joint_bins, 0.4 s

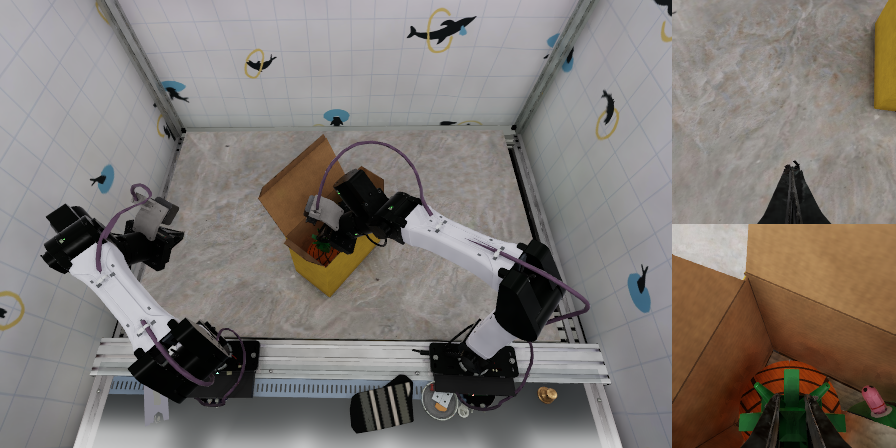R joints 51 91 74 -35 -18 -21, 237 49 196, 15 65 -74, 97 -23 -1, 13. L joints 47 62 69 -86 43 72, 198 352 262, 61 -35 -71, -49 -87 1, 0. Camera -165 -14 946, 50 4 -87, 2 -100 -3

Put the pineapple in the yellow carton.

126 127 127 131 125 126 0 128 128 128 128 128 128 0
